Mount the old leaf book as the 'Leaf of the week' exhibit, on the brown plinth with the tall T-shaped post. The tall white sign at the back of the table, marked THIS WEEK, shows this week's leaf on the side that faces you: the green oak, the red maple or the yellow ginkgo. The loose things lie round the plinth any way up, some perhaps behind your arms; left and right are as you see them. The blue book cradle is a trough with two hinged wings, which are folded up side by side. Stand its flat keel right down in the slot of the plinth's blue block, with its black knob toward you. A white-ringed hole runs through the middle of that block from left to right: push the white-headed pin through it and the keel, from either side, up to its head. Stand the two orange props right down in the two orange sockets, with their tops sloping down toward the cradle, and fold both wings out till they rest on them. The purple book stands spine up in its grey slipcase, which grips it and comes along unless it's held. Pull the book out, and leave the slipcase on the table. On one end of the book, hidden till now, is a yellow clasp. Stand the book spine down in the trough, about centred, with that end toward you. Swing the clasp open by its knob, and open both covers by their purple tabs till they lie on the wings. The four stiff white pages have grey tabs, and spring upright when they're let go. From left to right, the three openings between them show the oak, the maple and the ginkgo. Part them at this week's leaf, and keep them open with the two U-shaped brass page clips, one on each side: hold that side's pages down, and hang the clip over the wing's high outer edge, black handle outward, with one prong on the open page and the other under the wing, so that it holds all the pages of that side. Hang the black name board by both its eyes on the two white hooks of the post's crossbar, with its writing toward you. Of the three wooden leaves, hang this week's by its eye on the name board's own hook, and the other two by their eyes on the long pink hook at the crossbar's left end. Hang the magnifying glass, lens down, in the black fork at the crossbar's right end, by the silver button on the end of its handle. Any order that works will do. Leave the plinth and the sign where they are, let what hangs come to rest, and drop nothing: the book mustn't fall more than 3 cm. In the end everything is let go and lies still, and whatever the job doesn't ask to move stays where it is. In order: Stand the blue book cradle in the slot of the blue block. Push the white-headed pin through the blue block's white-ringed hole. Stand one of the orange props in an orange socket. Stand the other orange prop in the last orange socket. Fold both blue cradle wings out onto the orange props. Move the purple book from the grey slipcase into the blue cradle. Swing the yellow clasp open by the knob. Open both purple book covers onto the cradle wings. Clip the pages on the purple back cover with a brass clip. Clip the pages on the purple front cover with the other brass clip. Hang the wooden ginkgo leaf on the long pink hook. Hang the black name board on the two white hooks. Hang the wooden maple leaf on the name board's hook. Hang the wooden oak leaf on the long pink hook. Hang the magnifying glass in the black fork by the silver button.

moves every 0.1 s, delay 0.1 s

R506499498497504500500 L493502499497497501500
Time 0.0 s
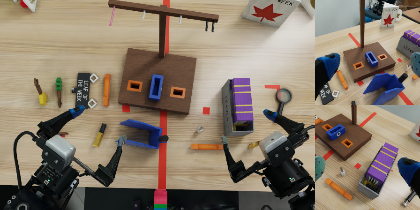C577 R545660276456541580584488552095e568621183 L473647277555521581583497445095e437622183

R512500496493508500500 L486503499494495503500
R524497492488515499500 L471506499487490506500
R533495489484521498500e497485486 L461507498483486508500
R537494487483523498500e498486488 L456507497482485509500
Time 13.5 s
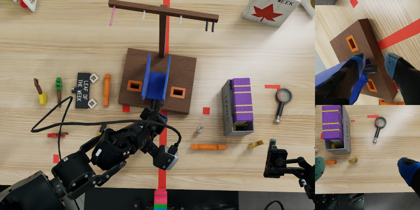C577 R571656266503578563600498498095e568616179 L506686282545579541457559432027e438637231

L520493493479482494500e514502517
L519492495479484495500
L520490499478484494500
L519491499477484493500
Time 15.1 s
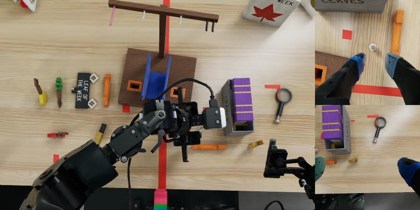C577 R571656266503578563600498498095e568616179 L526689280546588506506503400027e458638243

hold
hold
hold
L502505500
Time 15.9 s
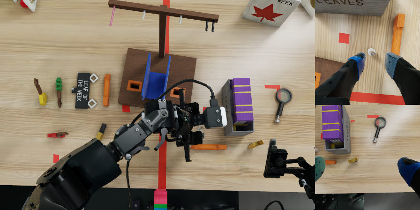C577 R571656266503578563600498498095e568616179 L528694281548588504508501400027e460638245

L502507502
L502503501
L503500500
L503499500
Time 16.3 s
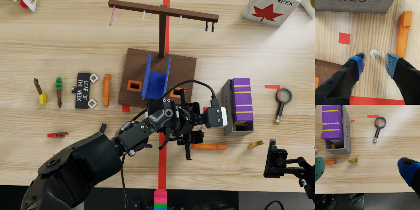C577 R571656266503578563600498498095e568616179 L528696281547588504507501400027e461636248

L502499500
L502499499
L502499499
L502499499
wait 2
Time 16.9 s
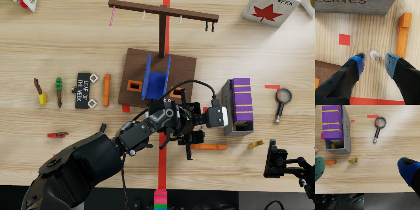C577 R571656266503578563600498498095e568616179 L529695281547588504507501400027e461636248

hold
hold
R496500499503496501460 L500500500500500500472
R493501498506492501460 L500500500500500500472
R486503493510485501460 L500500500500500500486
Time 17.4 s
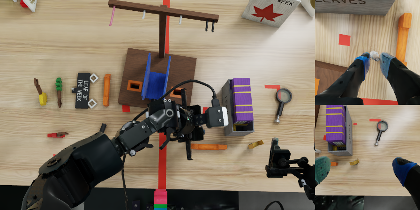C577 R568656267497574567600499505062e567615178 L529695281547588504507501400006e461636248

R482504490513480501474 L500500500500500500495
R480506487513478502486 L500500500500500500495e497496506
R479507487514478502500 L500500500500500500495e497496506
R478507488514477503500 L499494500
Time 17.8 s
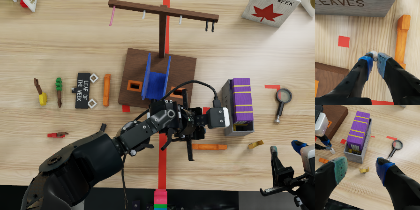C577 R561656264474557578593494535036e565611174 L530695280547588504506501400006e461635249

R478507488513477504500e514494505 L498489502
R479506489514477503500e523493510 L500478501
R478507487513476502500 L501469501
R480508488512478503500 L503464500499499496495
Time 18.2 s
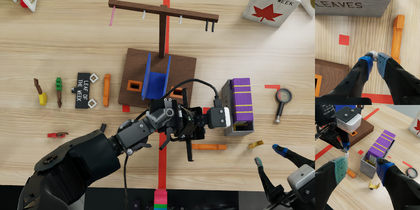C577 R552657260446538575576486563036e570610177 L529688281546589504506501400006e458635249

R483506490512480503500 L504464497497498493495
R489505493508486501500e525494520 L505467491492496487495
R493503496505491501500e523491518 L506469487488495482495e480498497
R495502496501495500500 L505471483486494480495e479500493
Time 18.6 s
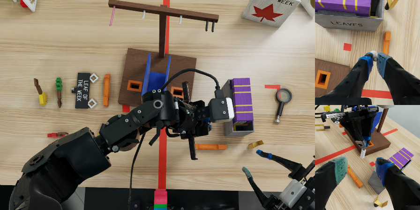C577 R546658258429526565561478576036e576610182 L531674279561579499511490401006e453635248

R499503498 L506472482486494480495
L508471481485493478495
Re508494506 L507471481485493478495
Re509493507 L506473482485494480495
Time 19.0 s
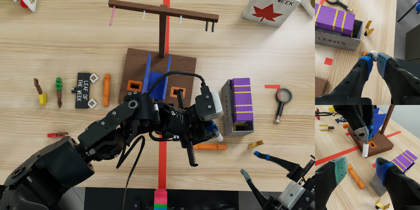C577 R546658258429526565562478576036e579609184 L533663273582557493514467407006e447636243

R499502497 L506475483486495481495
R499501499 L504482487490497486495
R500500500 L502489490493499491495
L502494494496499496495
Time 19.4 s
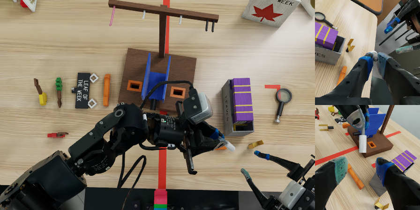C577 R546659258429527565561478576036e580607185 L534656268592538491511453413006e445638238

L501497496e496497503
L501498497e496497504
L500500497
L501498498
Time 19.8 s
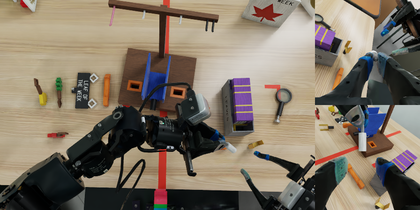C577 R546659258429527565561478576036e581607185 L534656268592537491512452413006e444638237

L501499498
hold
hold
hold
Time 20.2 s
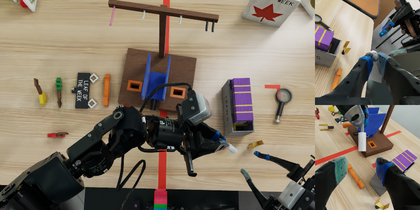C577 R546659258429527565561478576036e581607185 L535655268593537491511451414006e444637238

hold
R494502504502502500500
R488504508504504499500
R485503512504503499500
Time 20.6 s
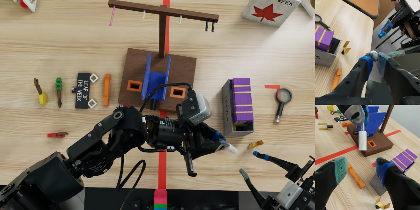C577 R544660259431527567563477574036e580609185 L535655268593537491511451414006e444637238

R485502513
R489500511
R492500508
R496500504
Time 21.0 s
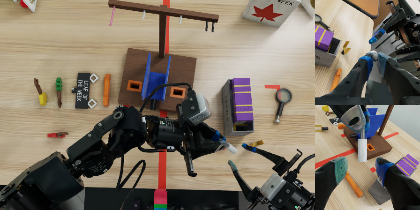C577 R540661262432526568563475573036e578612186 L535655268593537491511451414006e444637238

R498499502
hold
hold
R499499501501501500464
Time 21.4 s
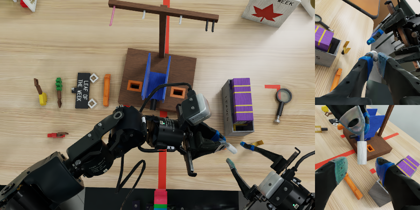C577 R540661263432526568563475573036e578613186 L535655267593537491511451414006e444637238

R499500501501501500464
R500500501500500500479
R500500500500500500490
R500500500500500500490
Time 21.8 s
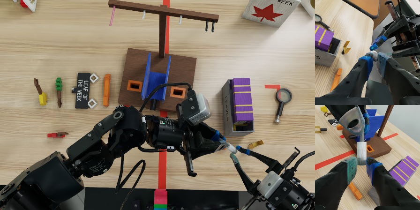C577 R540661263432526569564474573011e578613186 L535655268593537491511451414006e444637238

R500500500500500500490
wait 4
L500500499500500500514
L500500499500500500512
L500500500500500500508
hold
hold
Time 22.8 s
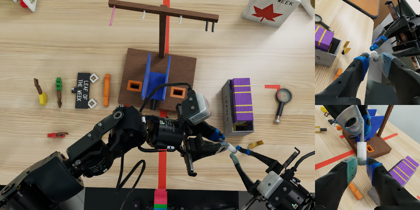C577 R540661263432526569564474573011e578613186 L535655268593537491511451414016e443637238

hold
L495498500
L489496501
R499502501498498497490 L476493503
R499505502496495494490 L467491505502498501500
R496507505493489490490 L452497511506489504500
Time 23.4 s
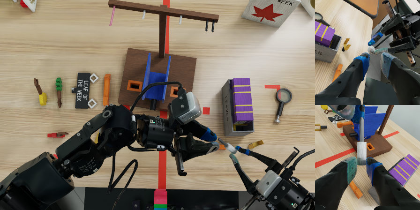C577 R539663263431531566561474575011e579613188 L526653269592538492513451414016e436634234

R495510508491485485490 L443502512508481506500
R494511511491484484490e523495535 L441508512509479508500
R493513512490484484490e521497540 L445507511509480507500
R490517517491485485490 L460506508506486506500
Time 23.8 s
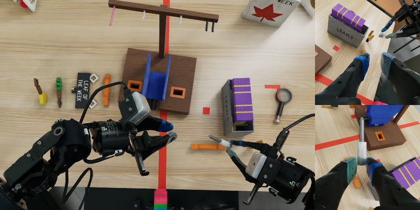C577 R538669267430556544537476590011e585614199 L503653274588543523540462416016e423626224

R488518524492488486490 L474505503504492505500
R486523533493493487490 L489502501503497502500
R483524539495494489490e493517556 L496502500
R481529542495495489490
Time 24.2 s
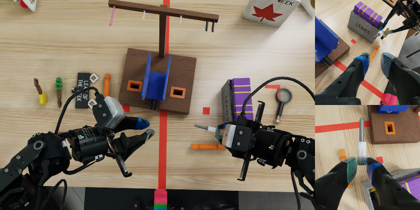C577 R532678278437572528520481596011e583622217 L497654275584545530547466419016e418620220

R482532546496497488490 L499501501
R480532548496498489490 L499501501
R481532548495498488490 L499501501
R482524536496499491490
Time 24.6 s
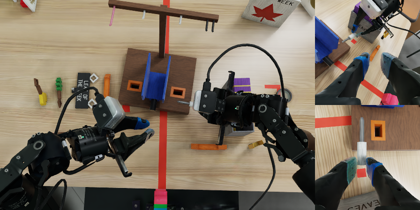C577 R524691297448583521514485598011e573627238 L497654275584545530547467418016e418620220

R483516524498500494490
R488509510499500497490
R492505502e495494511
R496502500e500493508
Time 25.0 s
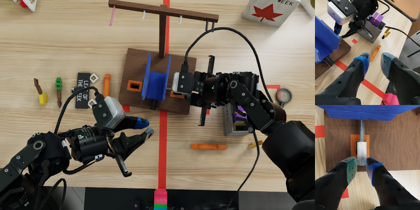C577 R517695302451585518513487598011e564627249 L497654275584545531547467418016e418620220

R503501501
R503501502
hold
hold
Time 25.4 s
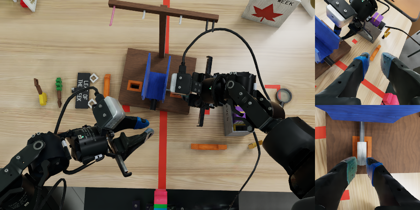C577 R518695303453586518513486598011e564626250 L497654275584545531547467418016e418620220

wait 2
R500499500
R500498500
R498498500
R498499501
R497499501
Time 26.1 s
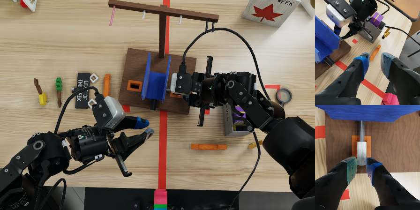C577 R518695303453586518513486598011e564626250 L497654275584545531547467418016e418620220

R497499501
R495499501
R494499501
R492499502
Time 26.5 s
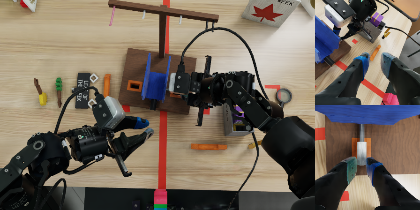C577 R516695303453586518512486598011e564626251 L497654275584545531547467418016e418620220

R491499502e497497505
R489499502e495498506
R488500502
R488500502
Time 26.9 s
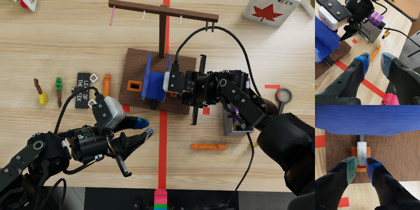C577 R512695304453586518512486598011e562626252 L497654275584545531547467418016e418620220

R489499502
R491499502
R492499501
R496499501
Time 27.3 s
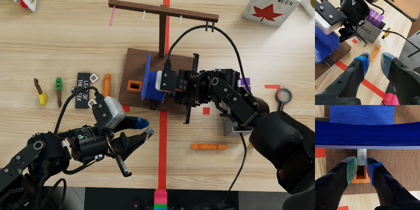C577 R509695304453586518512486598011e559626253 L497654275584545531547467418016e418620220

hold
hold
hold
R499500500500501500514 L500500500500500500522
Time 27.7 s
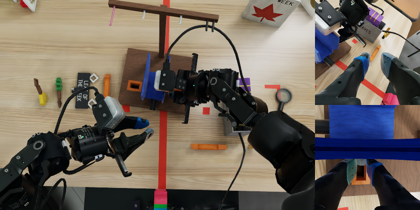C577 R509695304453586518512486598011e559626253 L497654275584545531547467418016e418620220

R499500500500501500509 L500500500500500500522
R499500500500500500505 L500500500500500500512
hold
hold
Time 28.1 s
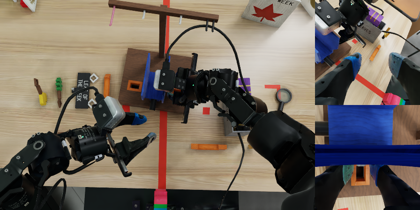C577 R508695304453586519513486598020e559626253 L497654275584545531547467418038e418620220

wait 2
R503495498
R506490497
R512479496501502502500 L505508499501503503500
R518472493501503502500 L510517497503507505500
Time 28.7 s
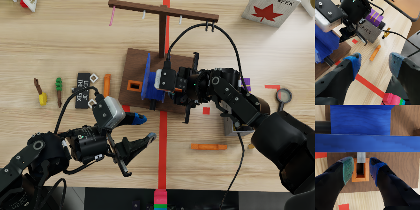C577 R511690304453586520514485598020e564625250 L497655275583547530547469417038e419622221

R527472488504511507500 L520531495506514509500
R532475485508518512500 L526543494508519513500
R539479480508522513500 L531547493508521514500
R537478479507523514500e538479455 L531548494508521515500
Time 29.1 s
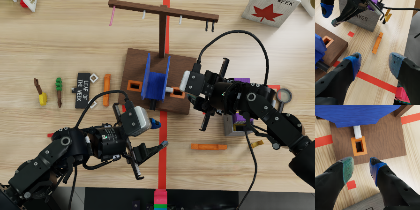C577 R524680299449577538539481590020e579620238 L507671273580558516529486406038e428630226

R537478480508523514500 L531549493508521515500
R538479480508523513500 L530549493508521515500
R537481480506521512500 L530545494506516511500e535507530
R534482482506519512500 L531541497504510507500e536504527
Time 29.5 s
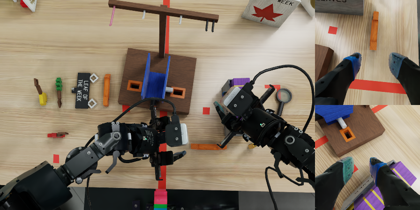C577 R539671291452561563570483569020e590611223 L520689269571571502504499400038e442637235

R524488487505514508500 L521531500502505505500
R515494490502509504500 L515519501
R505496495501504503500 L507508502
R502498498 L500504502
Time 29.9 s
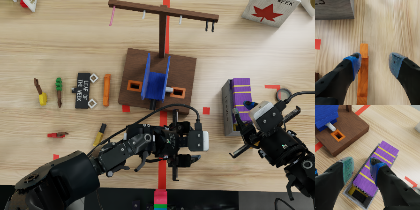C577 R546668287457554573581487557020e593605218 L527698269568573500500501400038e451638241

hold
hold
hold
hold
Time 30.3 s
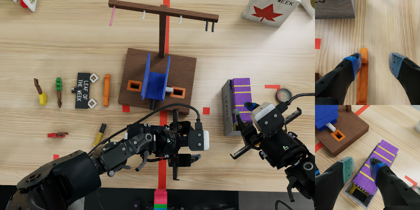C577 R546668287457553573581487557020e593604218 L527698269568574500500501400038e451638241

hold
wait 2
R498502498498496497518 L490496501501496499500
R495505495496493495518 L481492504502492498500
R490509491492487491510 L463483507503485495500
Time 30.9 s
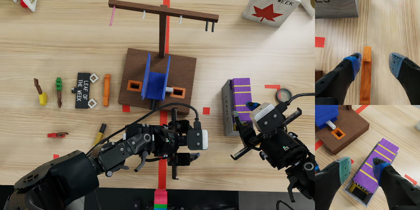C577 R546669286457557570579486560036e593604218 L524697271568573505504504400038e446637238

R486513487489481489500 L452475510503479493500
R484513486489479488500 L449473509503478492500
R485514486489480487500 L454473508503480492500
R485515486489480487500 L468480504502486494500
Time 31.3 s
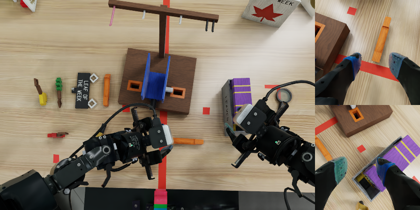C577 R541675281453575546556485582037e592606221 L503688275568567530533509406038e431633229

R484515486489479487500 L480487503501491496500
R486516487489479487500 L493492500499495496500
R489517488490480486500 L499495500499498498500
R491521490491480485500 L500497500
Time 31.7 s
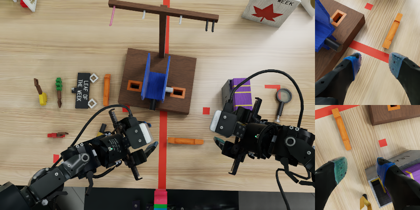C577 R535681275459589519527492596037e588613227 L498686276568564536540509409038e426629225

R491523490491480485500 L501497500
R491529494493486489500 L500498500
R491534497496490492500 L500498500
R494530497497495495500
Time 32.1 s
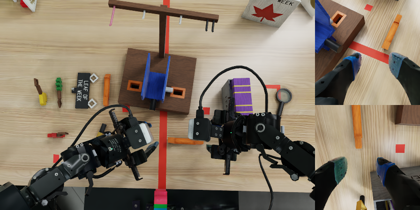C577 R532692273472596503505498600037e582620234 L498685276568564536540509409038e426629225

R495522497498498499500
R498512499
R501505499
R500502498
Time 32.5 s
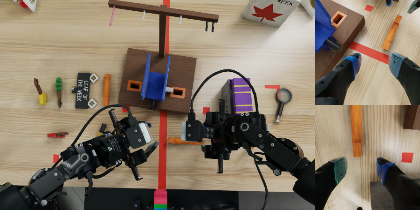C577 R530697273472596502504499600037e579623236 L498685276568564536540508409038e426629225

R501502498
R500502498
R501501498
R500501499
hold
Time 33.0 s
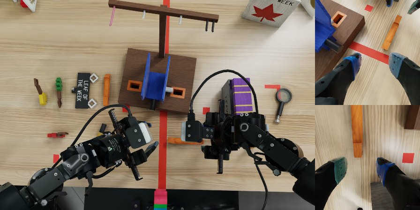C577 R530697272472596502503499600037e578624237 L498685276568564536540508409038e426629225

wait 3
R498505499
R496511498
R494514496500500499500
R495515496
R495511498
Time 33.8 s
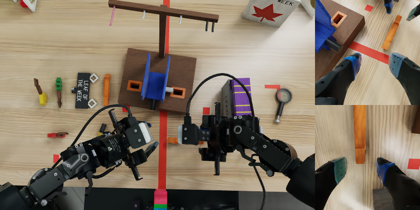C577 R528702271474596501502499600037e576626237 L498685276568564536540508409038e426629225

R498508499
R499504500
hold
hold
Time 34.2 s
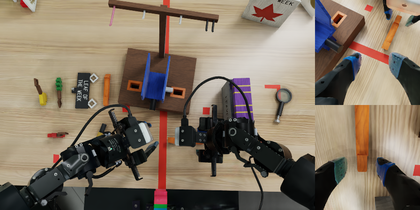C577 R528704271474597501502499600037e575627237 L498685276568564536540508409038e426629225

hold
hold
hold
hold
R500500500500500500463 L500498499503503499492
